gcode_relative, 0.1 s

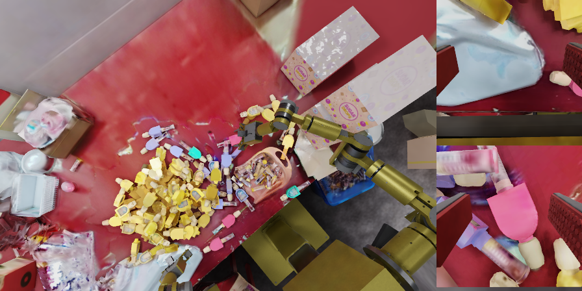R 665 -129 75, 24 36 -90, 72 -69 -8, 64. L 406 441 127, 0 1 -100, 2 -100 -1, 83. Camera 603 42 1304, 8 -6 -100, -64 -77 0

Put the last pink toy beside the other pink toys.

T1 G91 G1 X1.3 Y1.1 Z-1.4 A0.0 B0.0 C0.0 S66.4
